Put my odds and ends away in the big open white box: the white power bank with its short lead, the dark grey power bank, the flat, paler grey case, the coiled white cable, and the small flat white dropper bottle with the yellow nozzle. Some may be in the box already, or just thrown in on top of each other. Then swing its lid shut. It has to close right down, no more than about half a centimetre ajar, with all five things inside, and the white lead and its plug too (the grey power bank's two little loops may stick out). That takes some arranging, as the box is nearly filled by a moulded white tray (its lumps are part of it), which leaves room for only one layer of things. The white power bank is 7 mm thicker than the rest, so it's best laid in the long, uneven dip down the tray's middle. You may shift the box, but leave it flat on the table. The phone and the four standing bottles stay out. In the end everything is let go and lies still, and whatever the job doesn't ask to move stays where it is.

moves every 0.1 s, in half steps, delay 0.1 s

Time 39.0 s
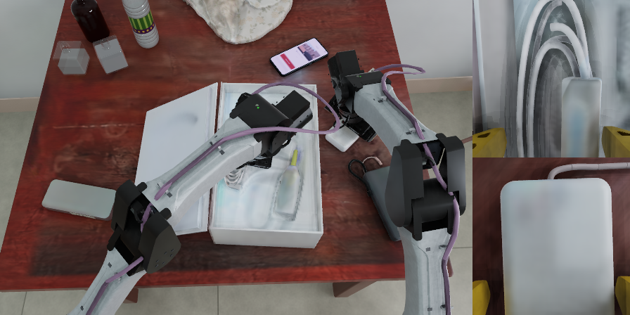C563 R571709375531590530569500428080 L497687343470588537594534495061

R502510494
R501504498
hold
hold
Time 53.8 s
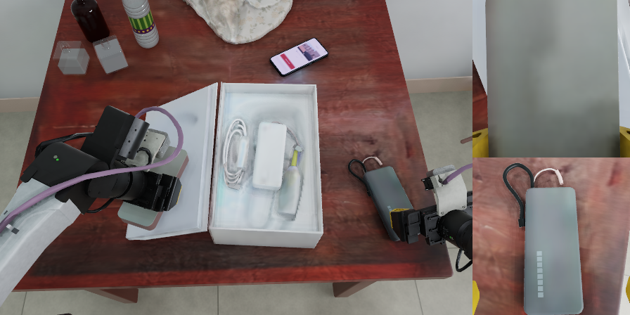C563 R587685310483575563596500527094 L463668315521594528591492459070

R500496503 L619454506519580474490
R502496501 L624454503517580473490
R502496501 L629458499514580473490
R502496501 L631462496514580473490
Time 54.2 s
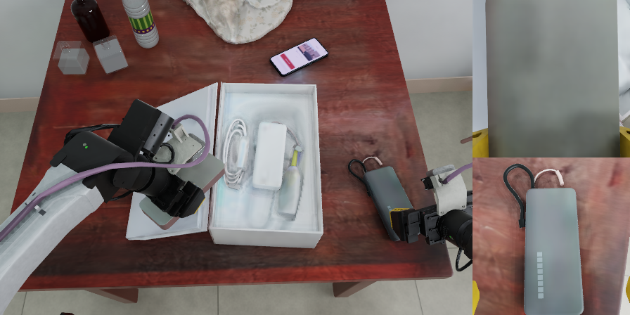C563 R587685310482575563596500527094 L477669314534593516569487429070

R502496501 L632466491511582474490
R502496501 L629468485509582474490
R502496501 L628470483507580473490
L624470478504580474490
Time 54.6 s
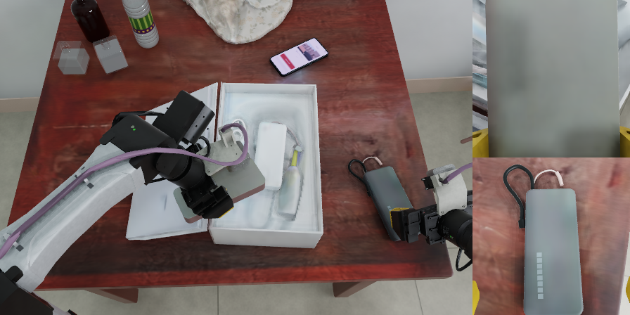C563 R587684311482575564596500527094 L494672314541591500537483409070

L615478474502576477490
L607484471501570478490
L581496472501550486490
L560502474501532491490
